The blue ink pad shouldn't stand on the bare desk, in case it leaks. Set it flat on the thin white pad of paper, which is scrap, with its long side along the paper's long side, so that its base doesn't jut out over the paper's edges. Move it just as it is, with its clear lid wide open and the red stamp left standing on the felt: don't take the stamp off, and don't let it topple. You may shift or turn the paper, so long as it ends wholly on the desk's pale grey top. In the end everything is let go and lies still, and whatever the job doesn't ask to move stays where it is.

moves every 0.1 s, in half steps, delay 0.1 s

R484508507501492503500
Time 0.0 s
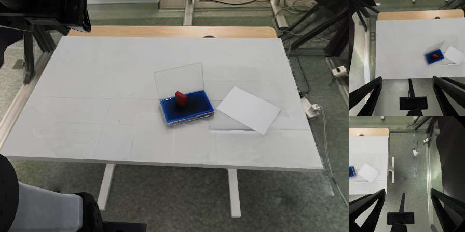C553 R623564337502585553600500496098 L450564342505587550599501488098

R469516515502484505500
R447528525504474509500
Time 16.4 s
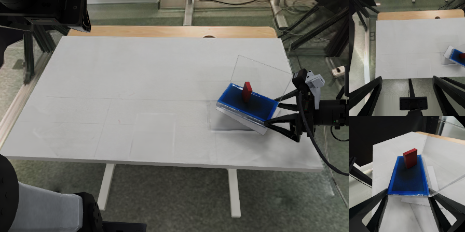C553 R549624343416540536546517587085 L450564342505587550599501488098

R516506529512520495500
R514512528512516495500
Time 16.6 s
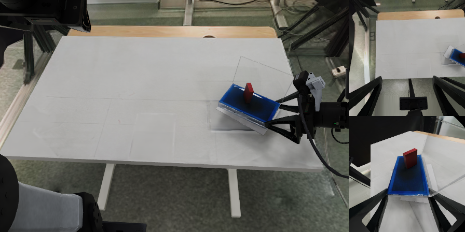C553 R550625343417540538548517586085 L450564342505587550599501488098

R511514529510514494500
R510512531512514495500
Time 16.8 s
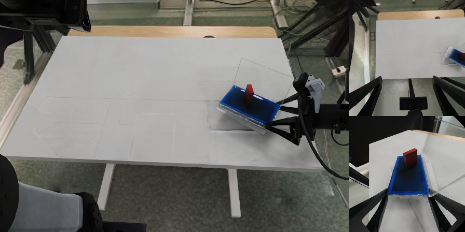C553 R551628343418541539549518585085 L450564342505587550599501488098

R510508531513514493500
R508508530515512494500
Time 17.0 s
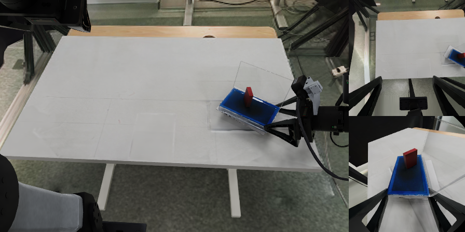C553 R551629343418542539550518585085 L450564342505587550599501488098

R508508530515512494500
R507506529514512496500
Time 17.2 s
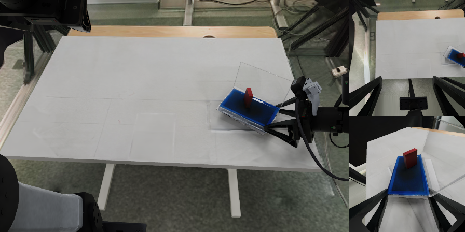C553 R551630344418543539550518585085 L450564342505587550599501488098

R508500527514512496500
R507492529515510497500
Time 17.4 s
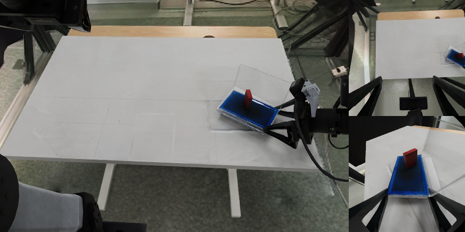C553 R551631344419543539550518585085 L450564342505587550599501488098

R507490529515510497500
R507492529514510496500
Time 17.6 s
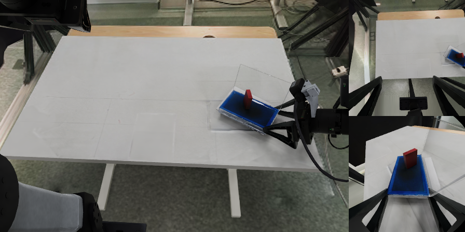C553 R551631344419543539550518585085 L450564342505587550599501488098

R506492526514510496500
R506492526514510496500
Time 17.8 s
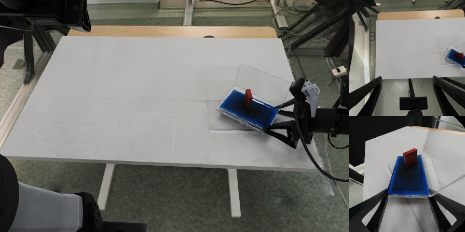C553 R551631344419543540551517584085 L450564342505587550599501488098

R504490521511508497500
R504492514507506499500
